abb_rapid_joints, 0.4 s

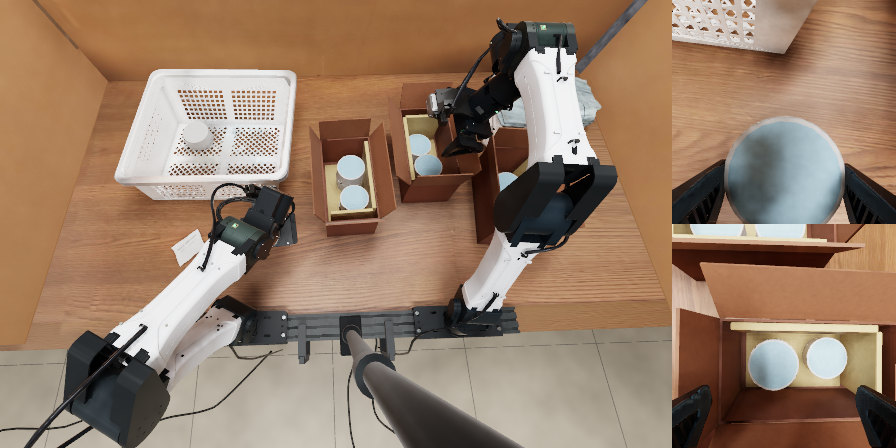R joints -5 116 118 -92 -24 -98, 382 -213 211, 4 40 -92, 100 3 6, 90. L joints -27 62 35 -41 -14 -29, 222 177 84, 44 4 -90, 8 -100 -1, 72. Camera -27 33 790, 34 -1 -94, -3 -100 0
T_ROB_R: MoveAbsJ [-5.2,115.5,118.0,-92.0,-24.4,-97.7], vmax, fine, tool0;
T_ROB_R: g_MoveTo 90.3;
T_ROB_L: MoveAbsJ [-27.2,61.5,34.5,-40.8,-13.9,-29.4], vmax, fine, tool0;
T_ROB_L: g_MoveTo 71.7;

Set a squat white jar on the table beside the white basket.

T_ROB_R: g_MoveTo 91.2;
T_ROB_L: MoveAbsJ [-28.1,61.6,28.8,-35.0,-12.5,-27.8], vmax, fine, tool0;
T_ROB_L: g_MoveTo 30.9;
